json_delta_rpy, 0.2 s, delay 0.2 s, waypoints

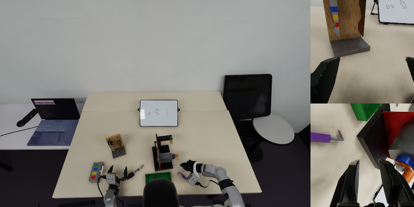R 265 -153 79, 34 68 -65, 28 59 76, 26. L 290 230 58, 98 -17 -9, -16 -98 8, 82. Camera -55 12 1009, 67 -2 -75, -5 -100 -2

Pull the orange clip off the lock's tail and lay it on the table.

{"right": {"position": {"x": 29.4, "y": -11.6, "z": 20.0}, "rotation": {"roll": 17.2, "pitch": 16.7, "yaw": -9.9}}}
